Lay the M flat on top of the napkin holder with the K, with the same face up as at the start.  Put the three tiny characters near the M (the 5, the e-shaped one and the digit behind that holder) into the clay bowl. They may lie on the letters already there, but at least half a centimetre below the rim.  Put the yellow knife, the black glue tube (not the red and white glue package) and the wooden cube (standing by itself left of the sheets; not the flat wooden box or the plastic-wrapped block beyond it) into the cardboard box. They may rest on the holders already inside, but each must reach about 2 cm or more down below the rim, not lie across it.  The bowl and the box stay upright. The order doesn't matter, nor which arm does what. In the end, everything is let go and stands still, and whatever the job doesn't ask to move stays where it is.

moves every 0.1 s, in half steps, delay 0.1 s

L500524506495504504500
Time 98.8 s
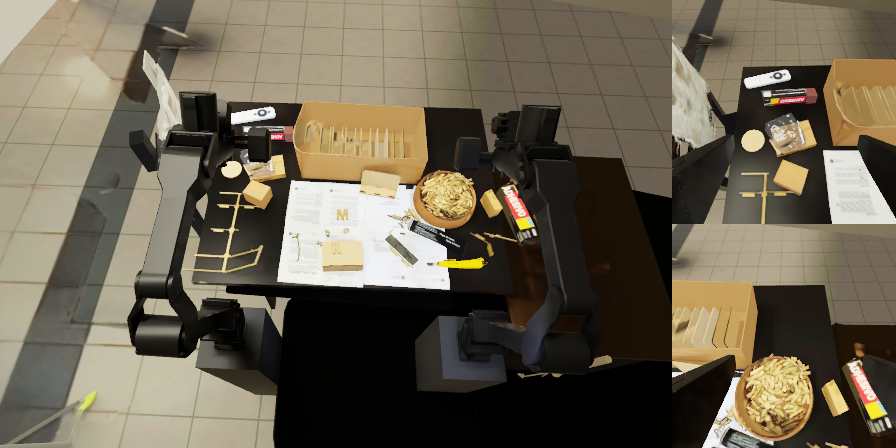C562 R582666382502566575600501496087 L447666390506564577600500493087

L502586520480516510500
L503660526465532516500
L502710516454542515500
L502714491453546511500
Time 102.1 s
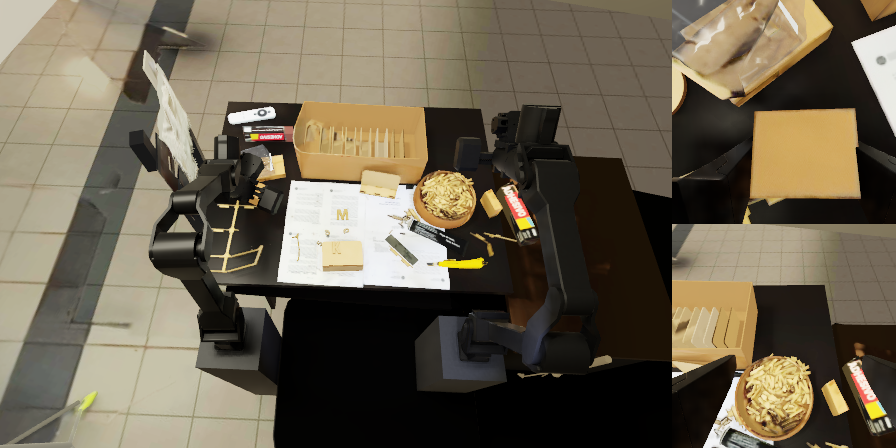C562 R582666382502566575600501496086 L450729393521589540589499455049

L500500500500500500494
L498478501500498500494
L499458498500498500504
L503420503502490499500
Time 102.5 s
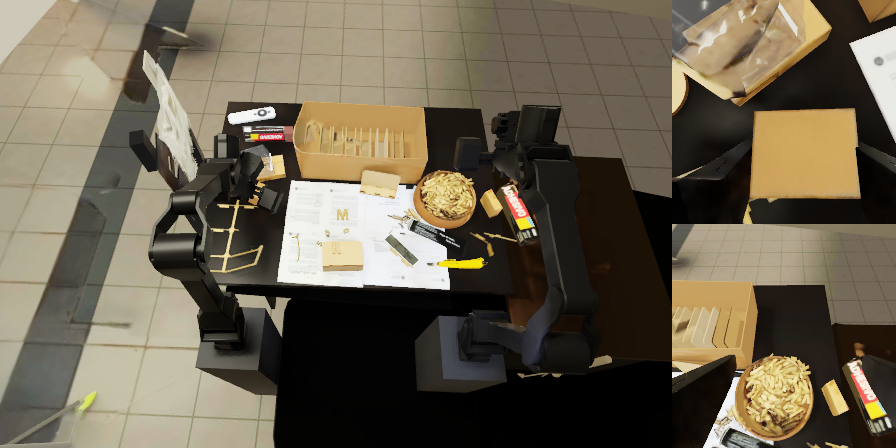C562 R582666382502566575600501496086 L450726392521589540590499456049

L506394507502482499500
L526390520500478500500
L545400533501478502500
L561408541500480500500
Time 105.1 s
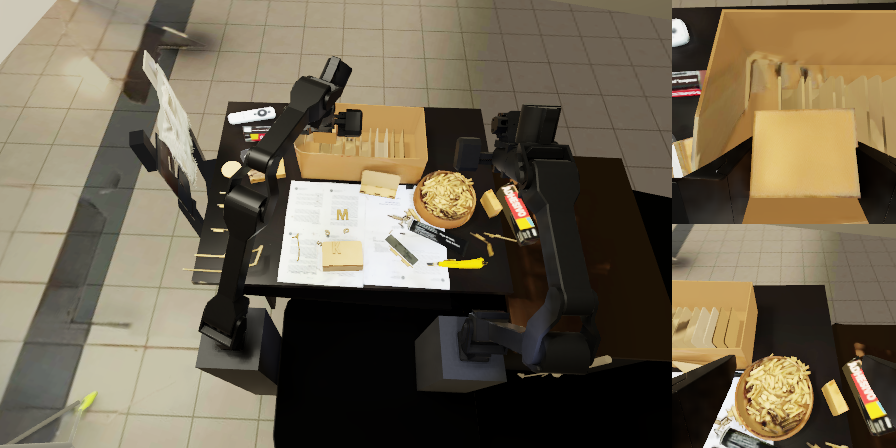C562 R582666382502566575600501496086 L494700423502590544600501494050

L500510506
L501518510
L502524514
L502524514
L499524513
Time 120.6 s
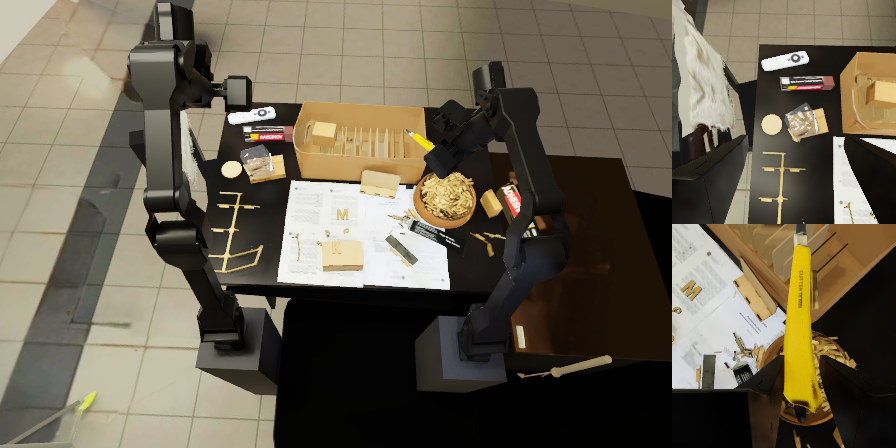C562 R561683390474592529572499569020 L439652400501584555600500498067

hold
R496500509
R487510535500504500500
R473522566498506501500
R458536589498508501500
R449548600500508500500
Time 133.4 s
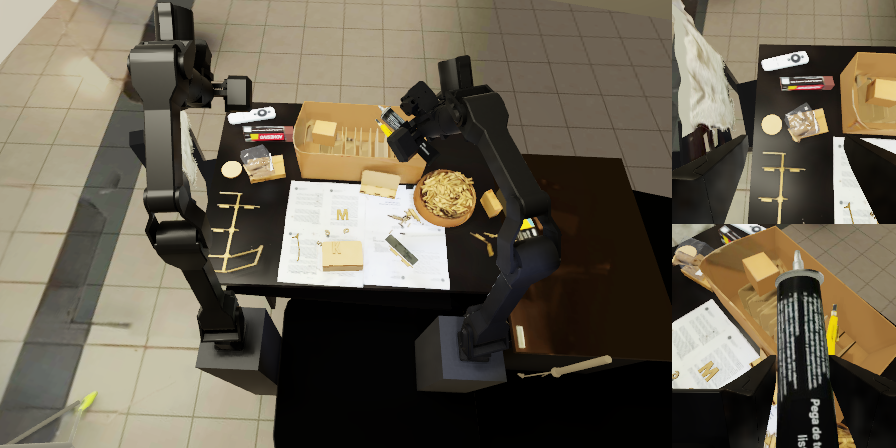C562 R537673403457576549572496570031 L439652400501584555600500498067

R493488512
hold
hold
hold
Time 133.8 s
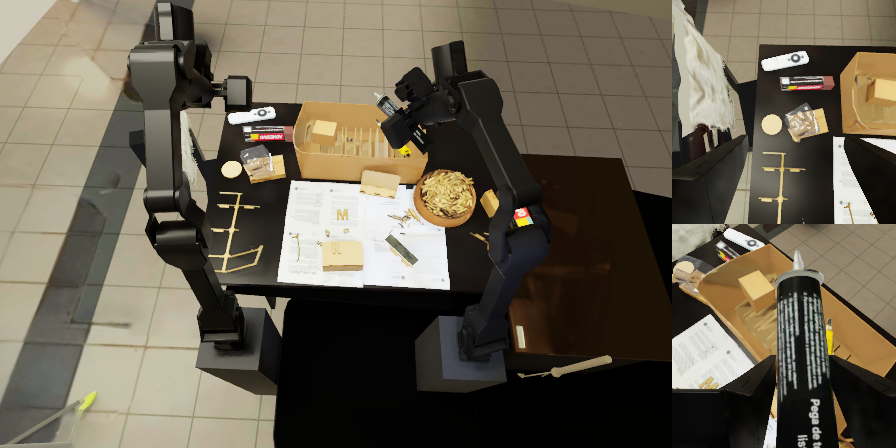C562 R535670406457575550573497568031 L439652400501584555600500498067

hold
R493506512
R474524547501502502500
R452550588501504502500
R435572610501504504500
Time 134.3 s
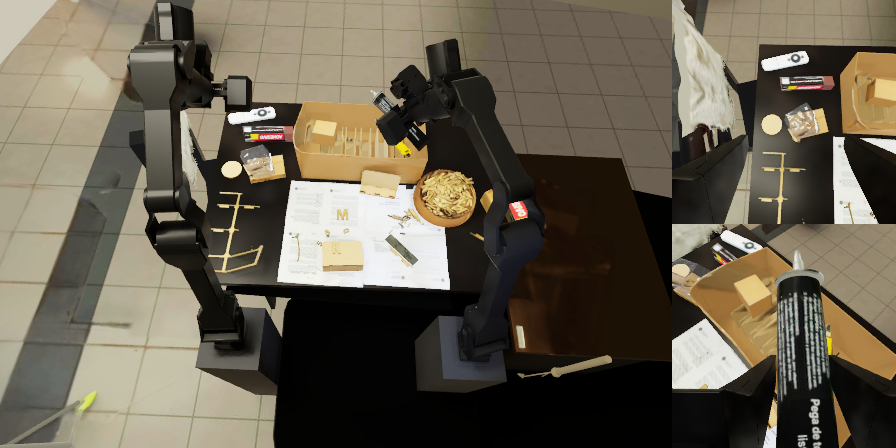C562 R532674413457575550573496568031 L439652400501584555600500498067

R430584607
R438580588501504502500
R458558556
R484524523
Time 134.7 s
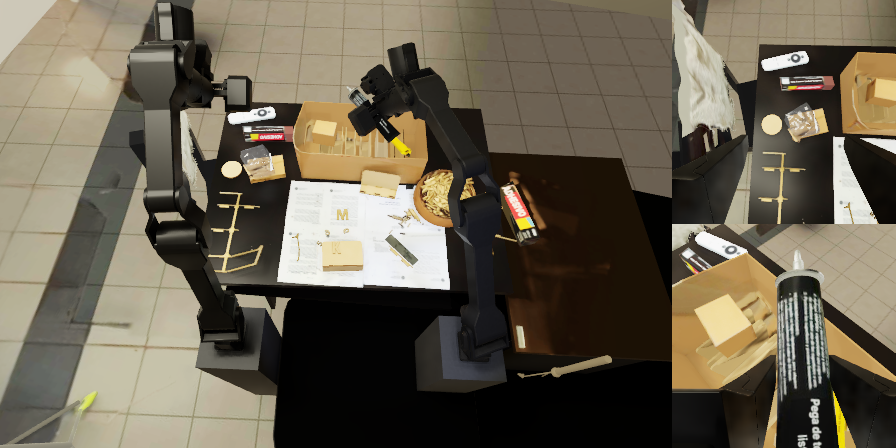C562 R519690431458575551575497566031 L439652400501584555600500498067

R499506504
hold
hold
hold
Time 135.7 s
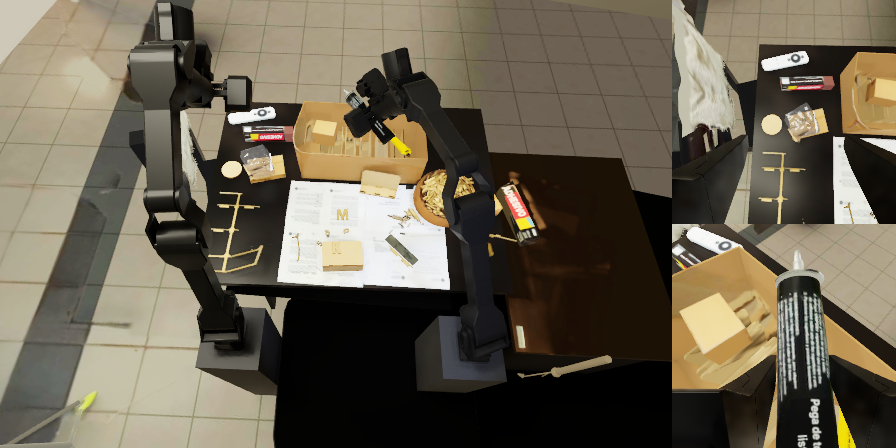C562 R518695433458575551576498566031 L439652400501584555600500498067

R500526500
R500526500495500497500
R500530500493500498500
R500526500495500497500
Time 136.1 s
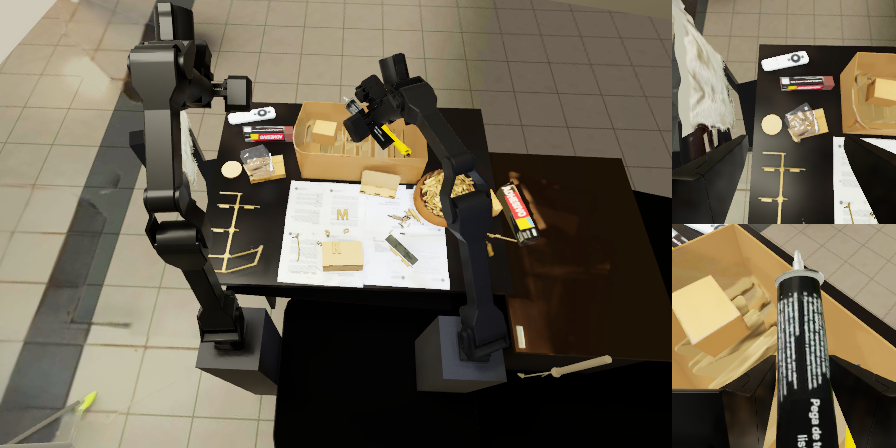C562 R519700432459578547576500566031 L439652400501584555600500498067

R500530500495500497500
R498530501493500498500
R500526500493500498500
R500522500
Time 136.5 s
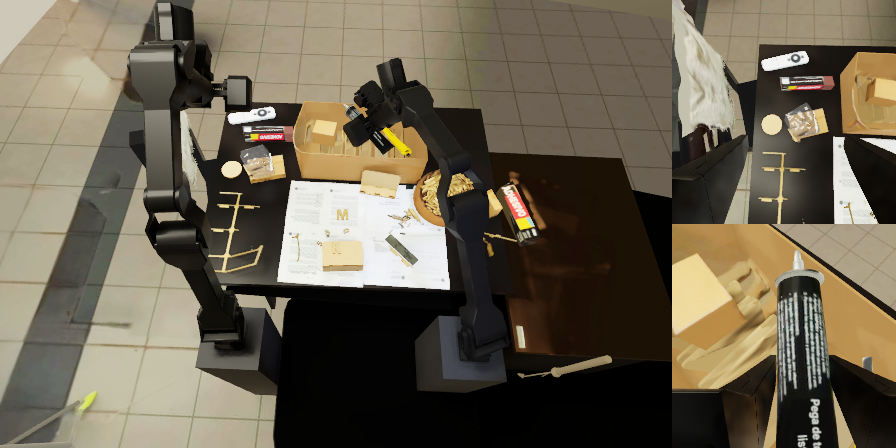C562 R519706432461581544576501565031 L439652400501584555600500498067

R500518500498500499500
R500516500498500499500
R500508500498498499514
R498504501498498501514
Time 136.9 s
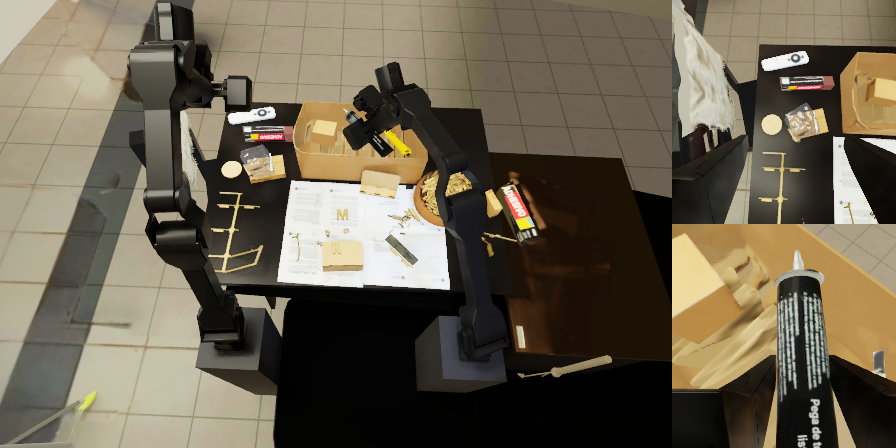C562 R519709432462582542576502565033 L439652400501584555600500498067

R500500500500500500509
hold
hold
hold
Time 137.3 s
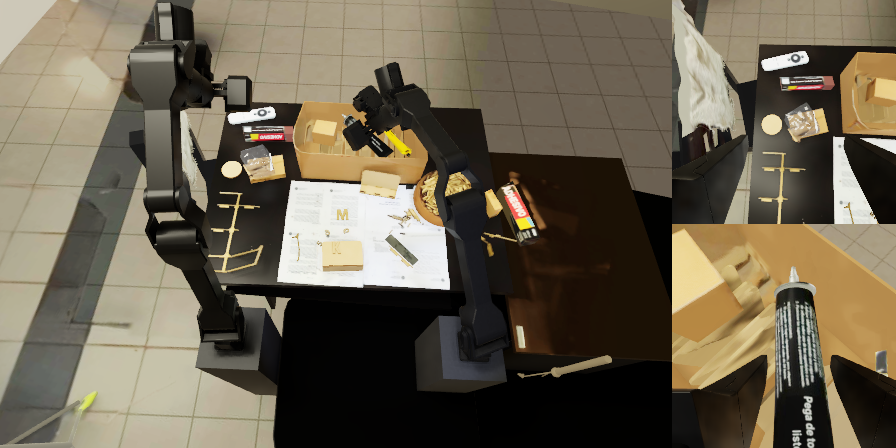C562 R519710432462582542575501566043 L439652400501584555600500498067

hold
R505480495
R509458489498504501500
R505432467495514504500
R500416450493524506500
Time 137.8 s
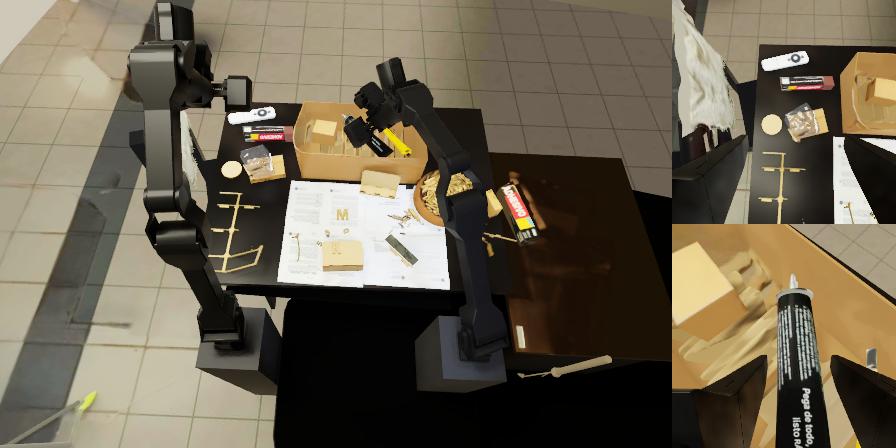C562 R520704430462583542576503564043 L439652400501584555600500498067

R488418429491528507500
R479430417491526507500
R473436410489526505500
R475436411491526505500
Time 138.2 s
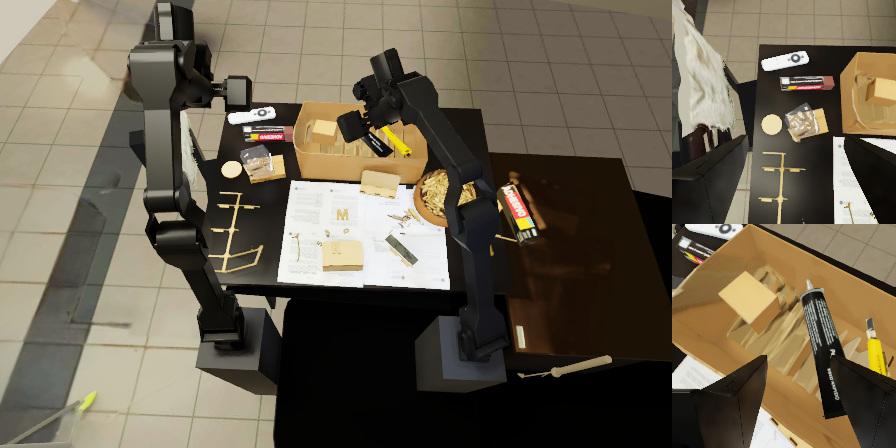C562 R516688416467584544587508549043 L439652400501584555600500498067

R476438415491526505500
R475442420493524504500
R487464454495514504500
R498488486
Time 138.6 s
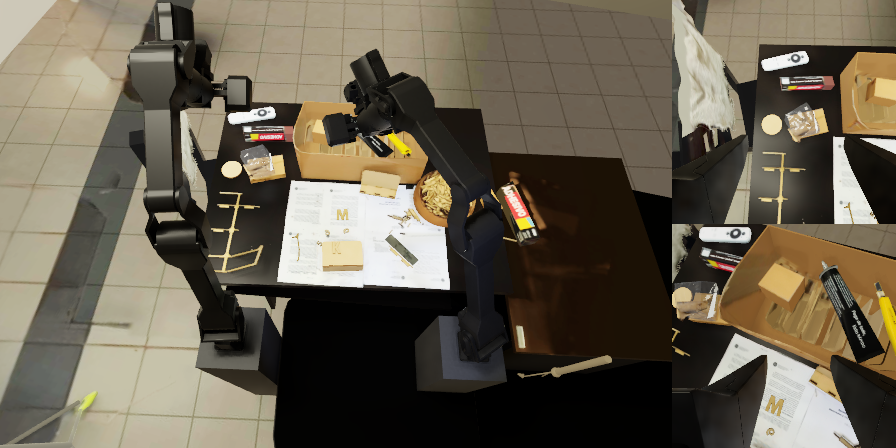C562 R511676400473585545593512533043 L439652400501584555600500498067

R503502503
hold
hold
hold
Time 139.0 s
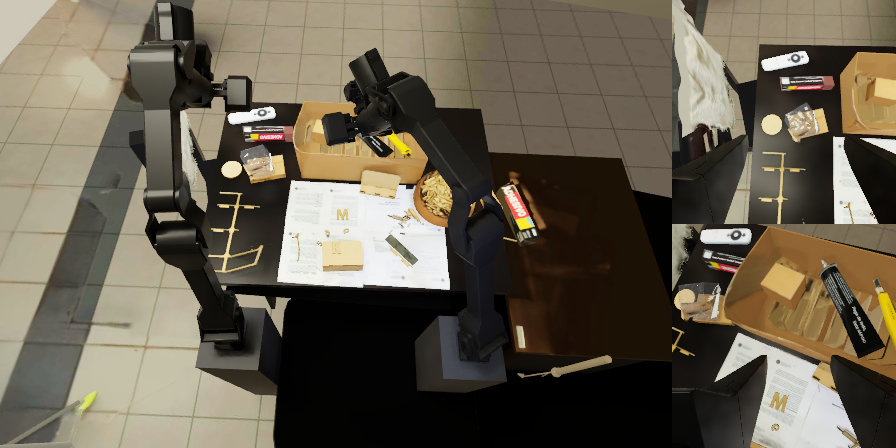C562 R511675400473585544594513532043 L439652400501584555600500498067

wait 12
R495526495493504498500
R482586480473512493500
R471658456449522487500
R472700431434530479500
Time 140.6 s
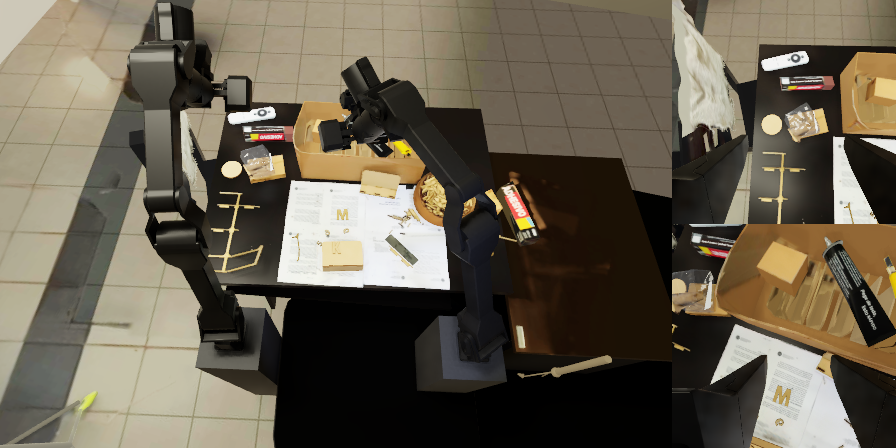C562 R509686397478591536596513526043 L439652400501584555600500498067

R484700415434532473500
R498664418446530472500
R502604441467520478500
R503540474487508489500
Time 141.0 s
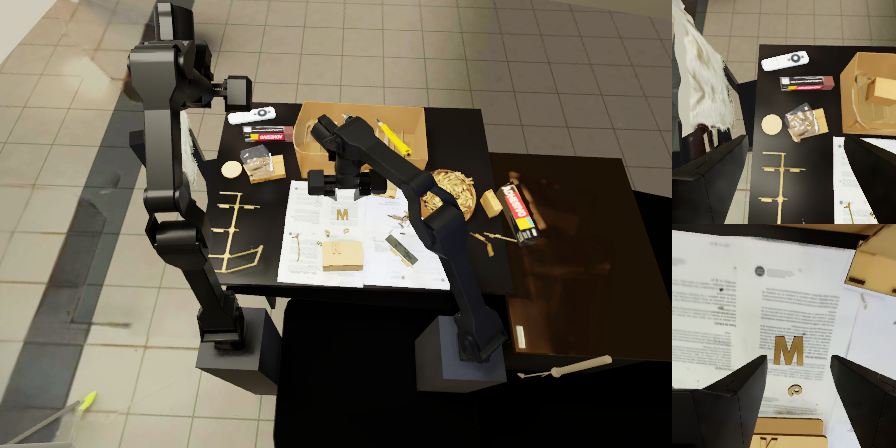C562 R507721381500600499600500502043 L439652400501584555600500498067

R501506496
hold
hold
hold
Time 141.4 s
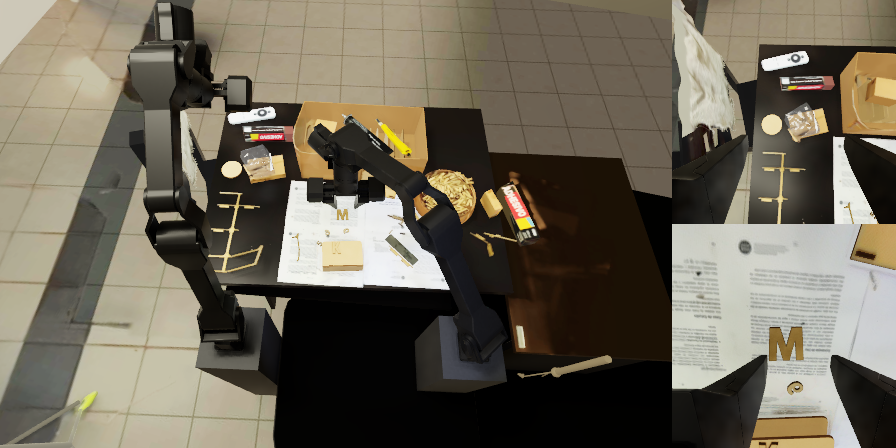C562 R507724379503600496600497500043 L439652400501584555600500498067

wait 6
R498502499
R496506499
R497508497
R497508497500498500500
R495508497
R496508499
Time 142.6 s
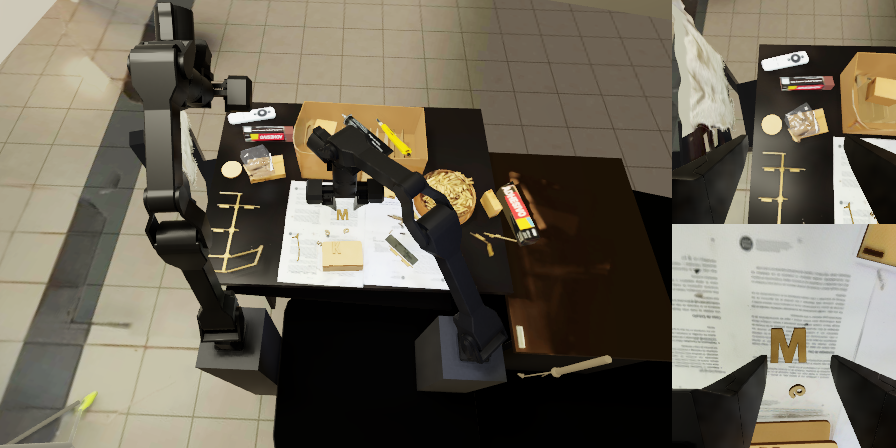C562 R507725378503600495600497501043 L439652400501584555600500498067

R496510499500498500500
R498508499
R498508499
R498510499
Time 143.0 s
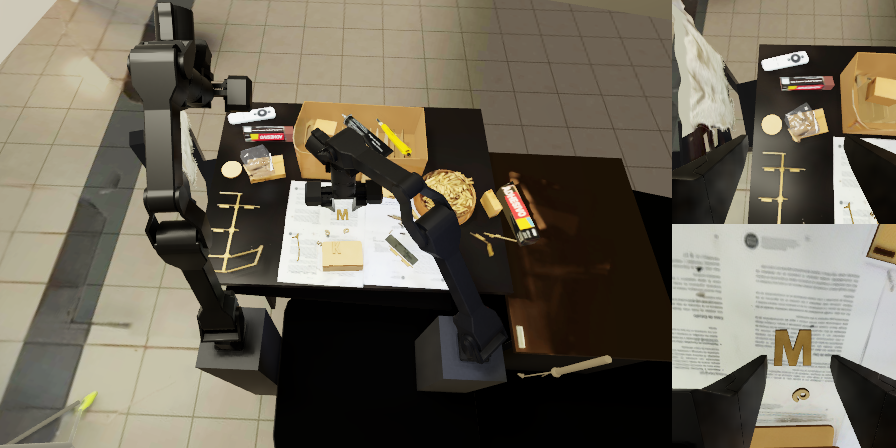C562 R506727378503600496600498502043 L439652400501584555600500498067

R498512499
R498510499
R499510498
R499508498
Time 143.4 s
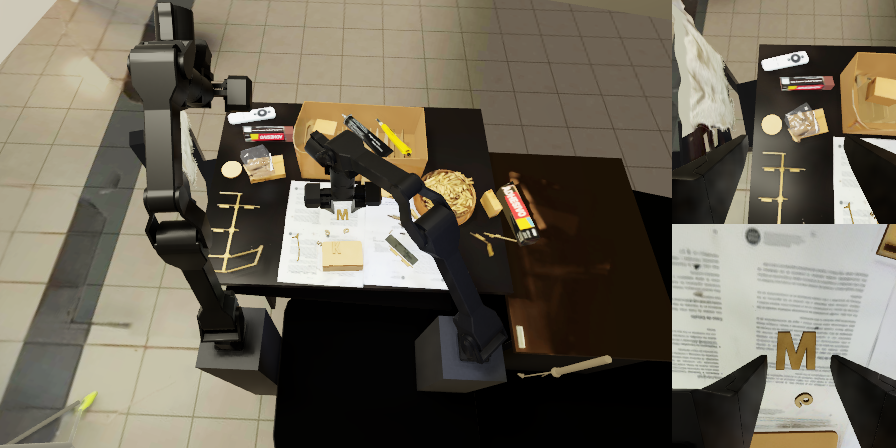C562 R506729378503600496600498502043 L439652400501584555600500498067

R500510500
R500508500
R500508500
R499510498
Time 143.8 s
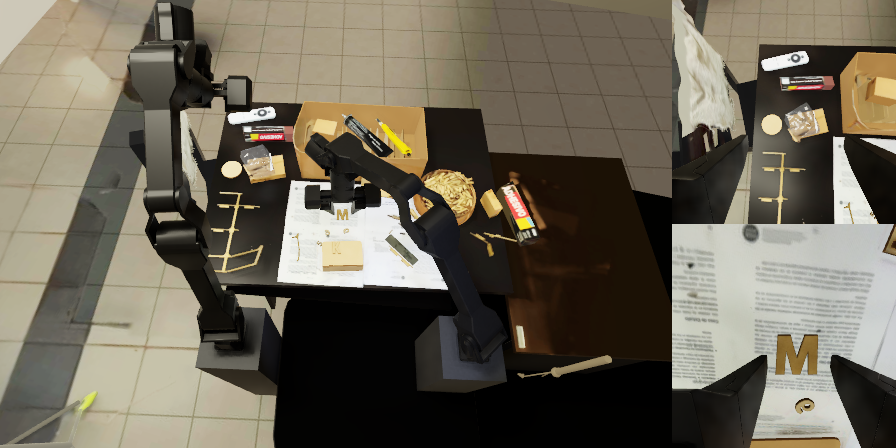C562 R506730378503600496600498502043 L439652400501584555600500498067

R500510500
R500508500
R500508500
R500510500
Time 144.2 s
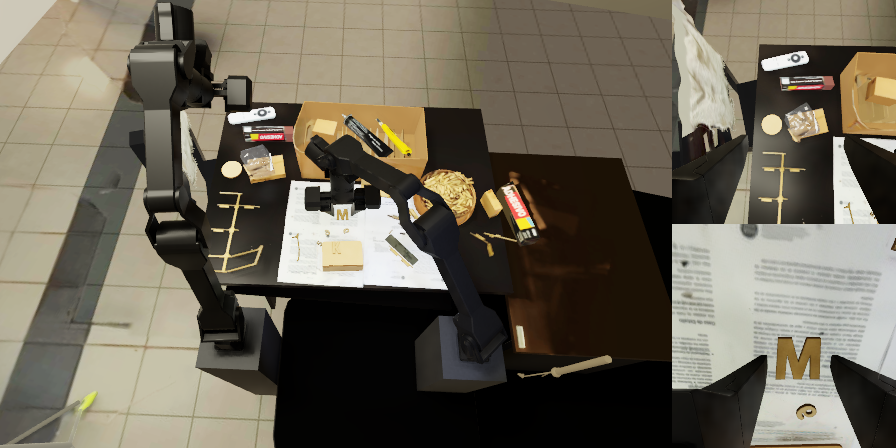C562 R506732378503600496600498502043 L439652400501584555600500498067

R501506498
R500500500
R500500500
hold
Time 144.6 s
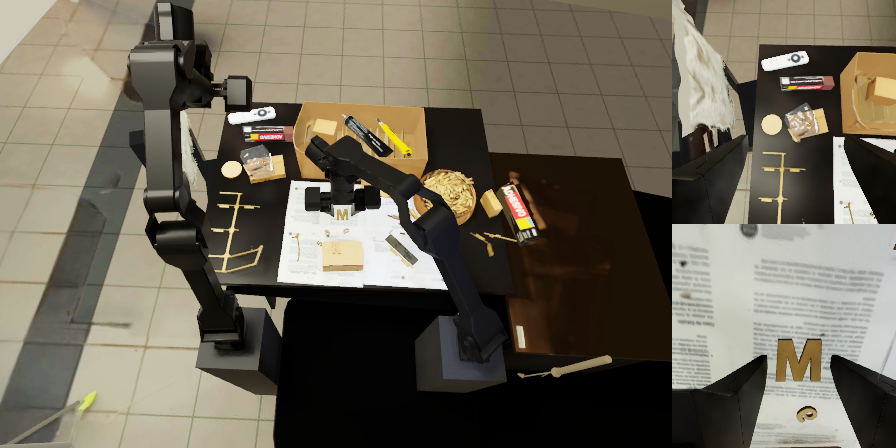C562 R506732378502600496600498502043 L439652400501584555600500498067

R501504498
R501500498
hold
R501500498500498500495
R502500499500498500495
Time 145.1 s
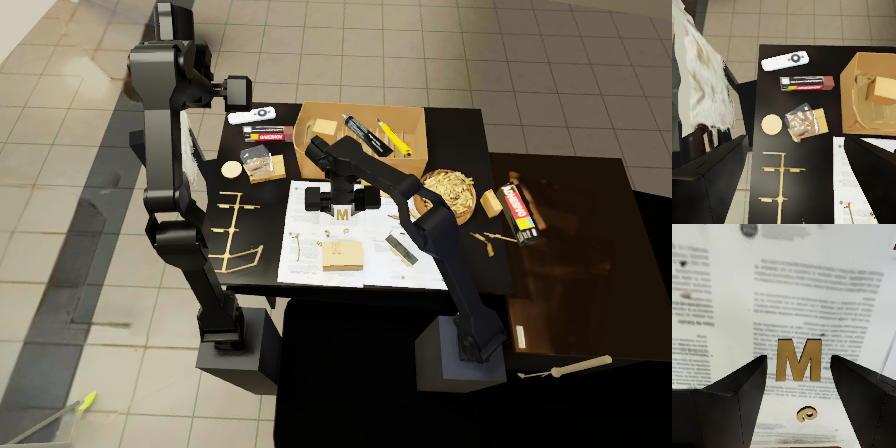C562 R506732378502600496600498502042 L439652400501584555600500498067

R500500500500500500495
R500498500500500500495
R500500500500500500495
R498500501500500500495
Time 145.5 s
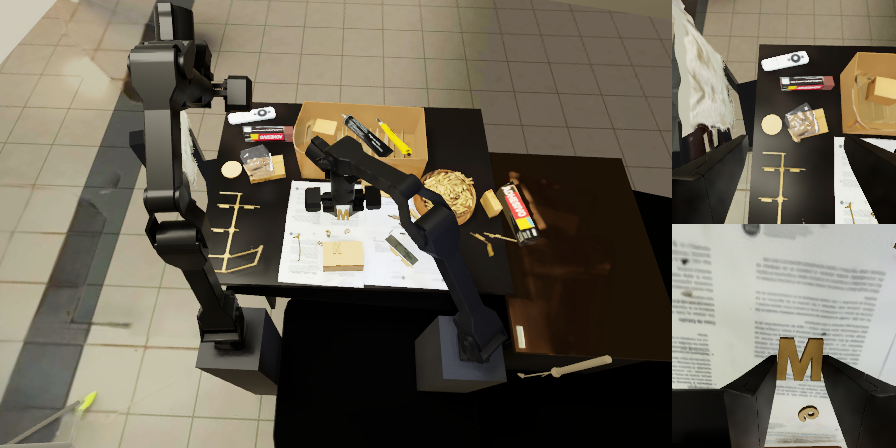C562 R506732378503600496600498503030 L439652400501584555600500498067

R500500500500500500495
R500500500500500500495
R500500500500500500495
R500498500500500500495
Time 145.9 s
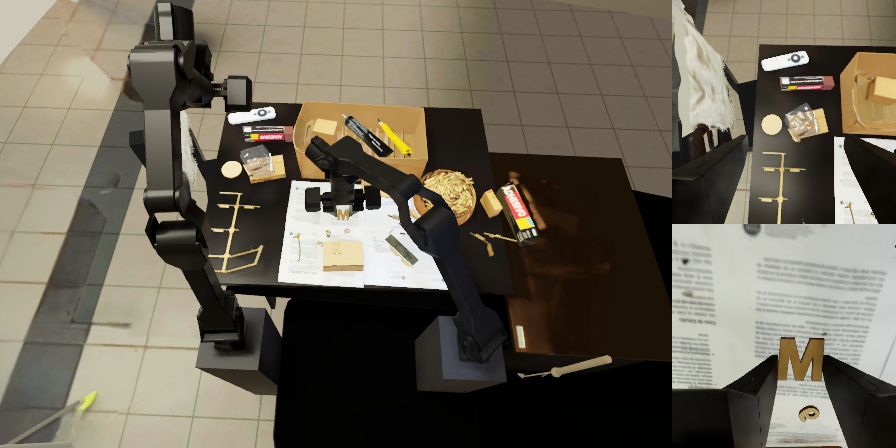C562 R506732378502600496600498503028 L439652400501584555600500498067

R500500500500500500495
R500484500500500500508
R499468498
R503454468
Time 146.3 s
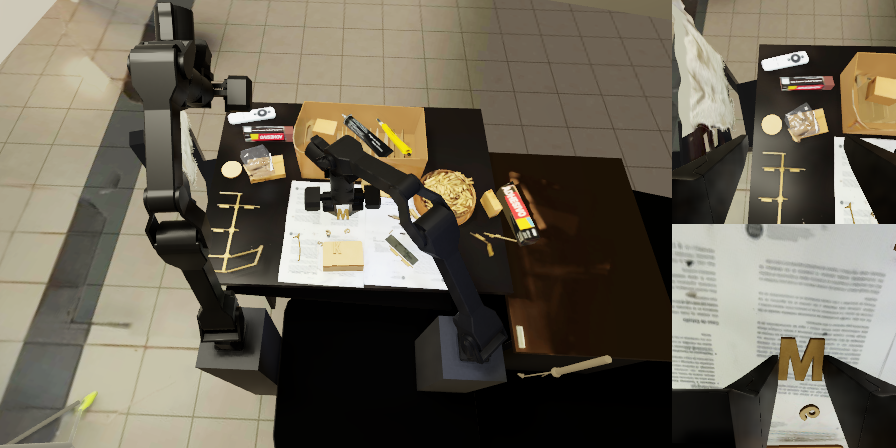C562 R506731378503600496600498503028 L439652400501584555600500498067

R508452440
R507464442
R504478463
R504484476
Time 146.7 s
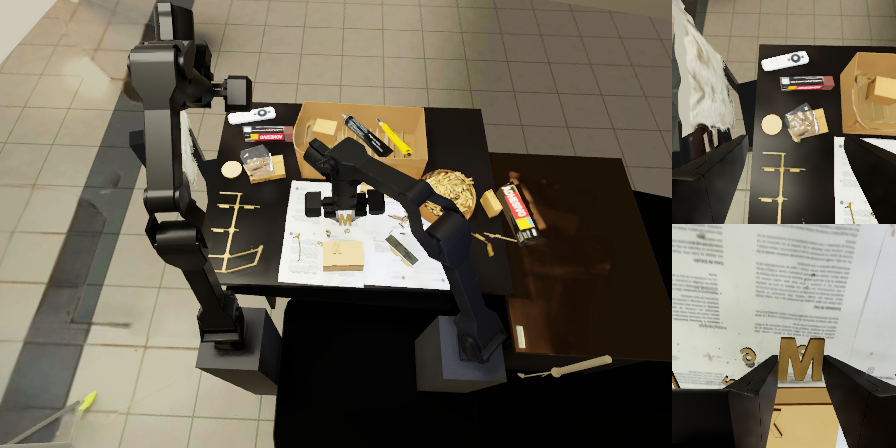C562 R507723368503600496600497503028 L439652400501584555600500498067

R504484476
R503484474
R503484474
R503488481
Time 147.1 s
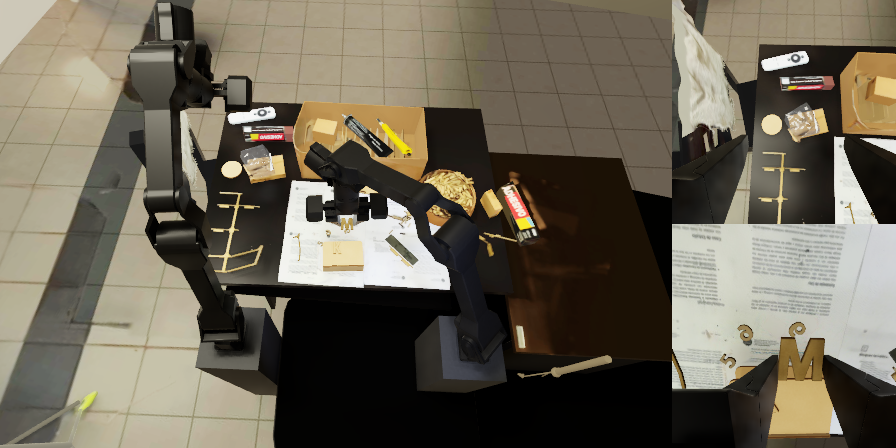C562 R508720364503600496600497503028 L439652400501584555600500498067

R506474457
R510458431
R509454423
R509456429
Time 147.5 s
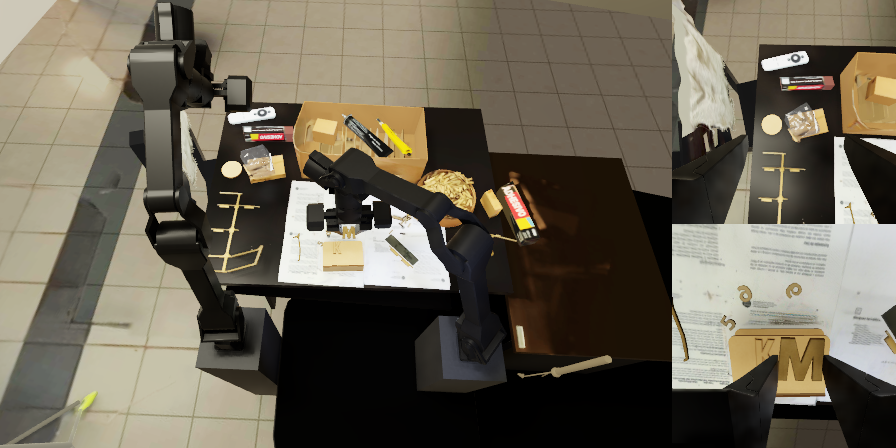C562 R509713354503600496600497503028 L439652400501584555600500498067

R507474459
R503492487
hold
hold
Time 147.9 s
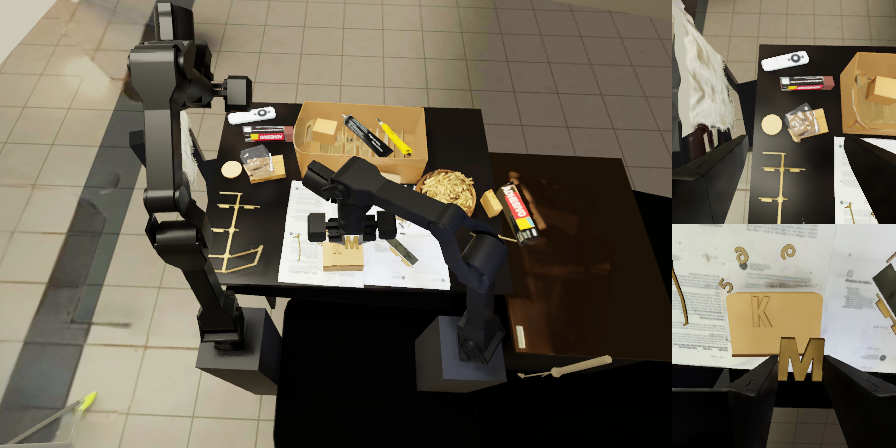C562 R510709347503600496600497502028 L439652400501584555600500498067

hold
hold
R500508500
R500518500
R500524500
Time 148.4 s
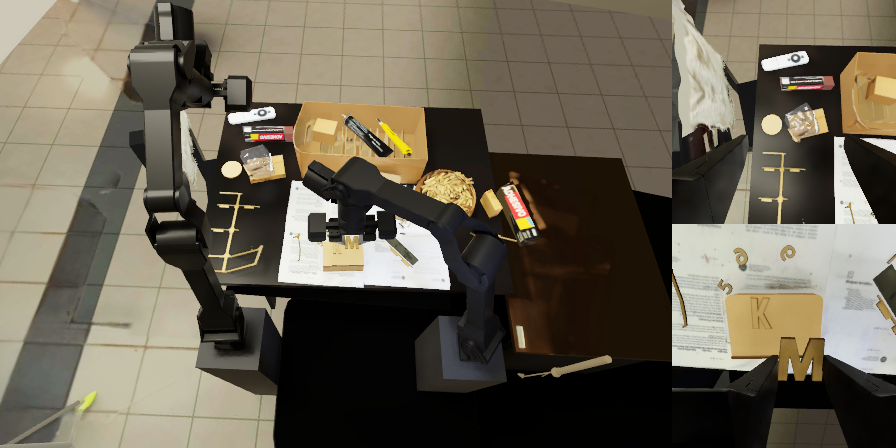C562 R510710347503600497600497502028 L439652400501584555600500498067

R502524499
R500524500
R499524498
R500526500
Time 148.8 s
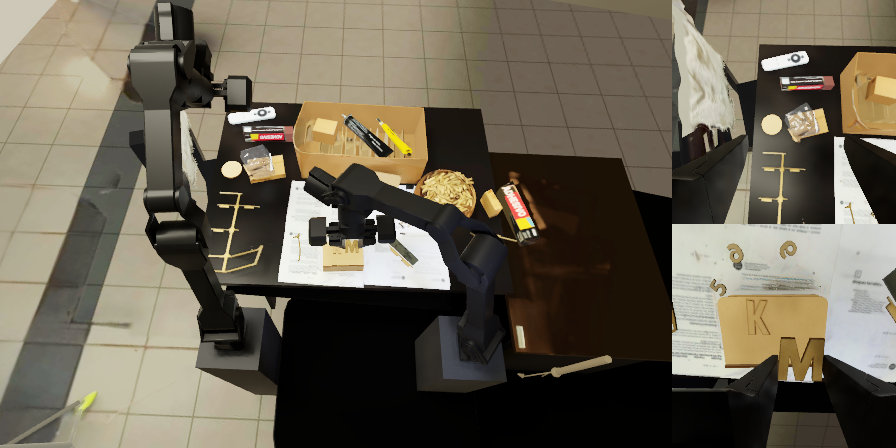C562 R510715347503600497600497502028 L439652400501584555600500498067

R500526500
R500526500
R500524500
R502524499
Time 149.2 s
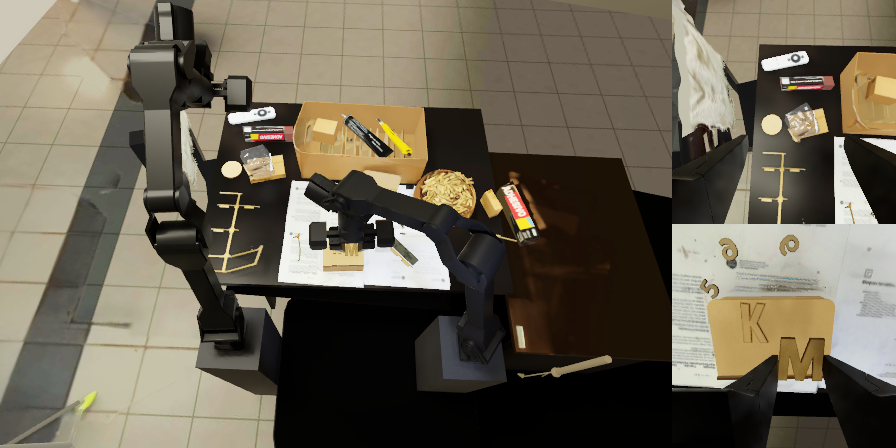C562 R510720347503600497600497502028 L439652400501584555600500498067

R500522500
R500518500
R499514498
R500508500500500500514
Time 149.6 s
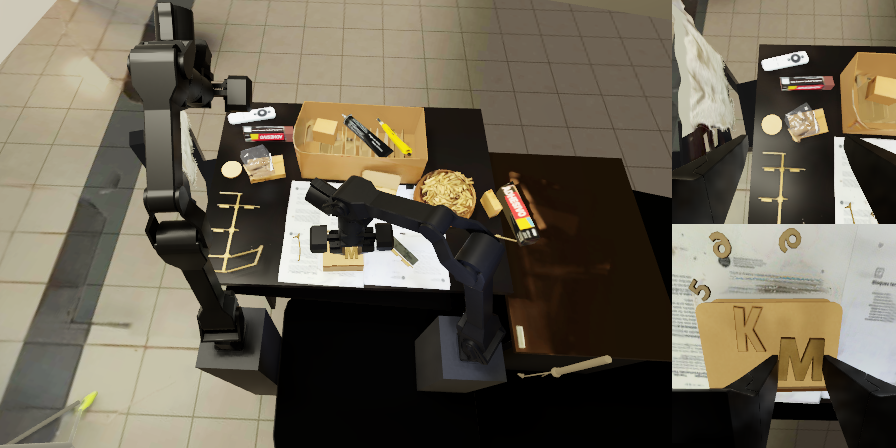C562 R510723346503600497600497502028 L439652400501584555600500498067

R500504500500500500510
hold
hold
hold
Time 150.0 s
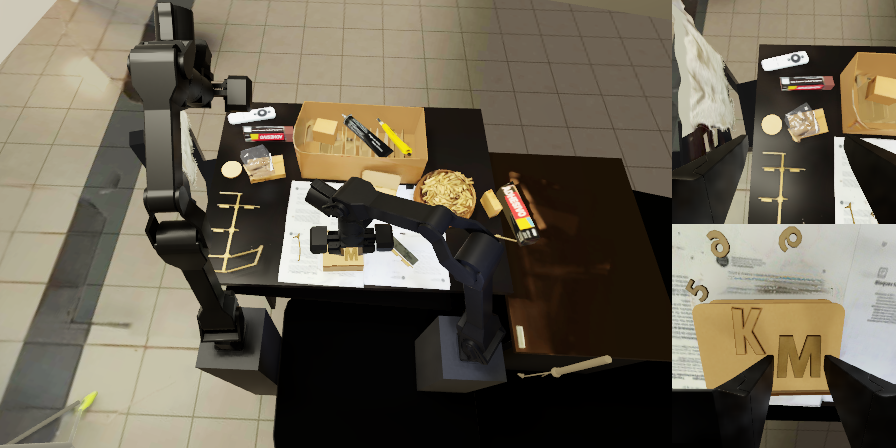C562 R510724346503600497600497502036 L439652400501584555600500498067

hold
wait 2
R501482502
R500466506500504500500
R495454533500512500495
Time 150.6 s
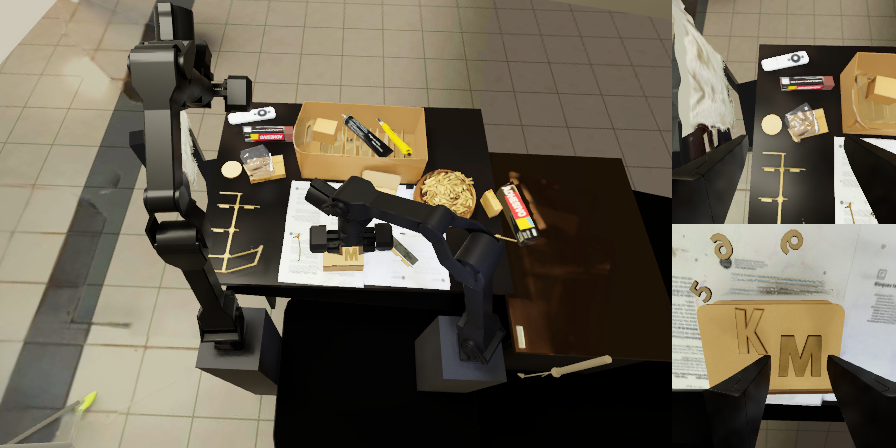C562 R510722347503600497600497502038 L439652400501584555600500498067

R493452556500520500495
R495470541501514502495
R499492511500504500495
hold
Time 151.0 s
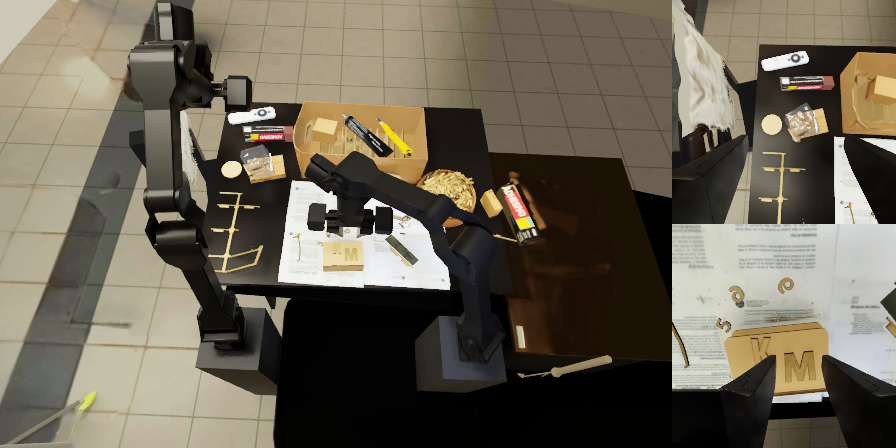C562 R509715354503600497600497493027 L439652400501584555600500498067

hold
hold
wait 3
R495522526500502500500
R488566574500506500500
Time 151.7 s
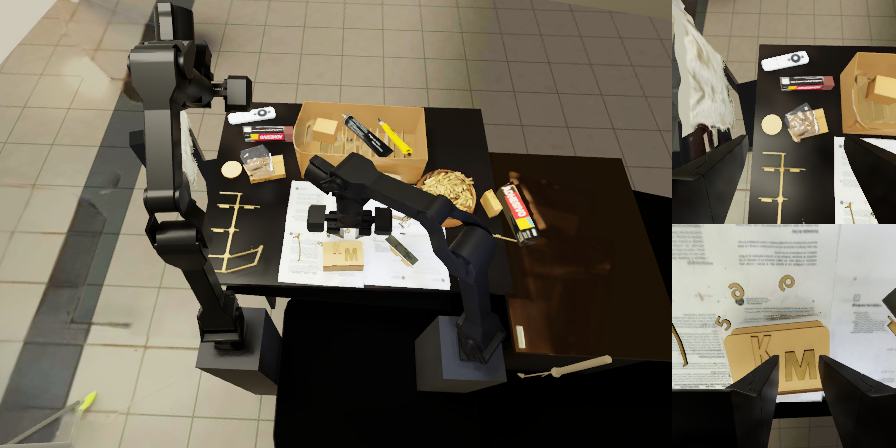C562 R509716354503600496600497493027 L439652400501584555600500498067

R491580586500508500500
R495546549
R497510513
hold
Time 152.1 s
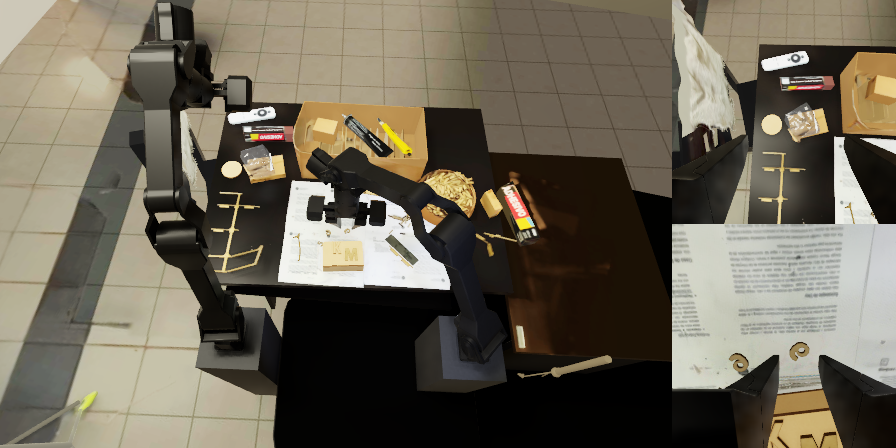C562 R508727366503600496599497489027 L439652400501584555600500498067

hold
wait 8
R502508501
R505516505500502500500
R503520503
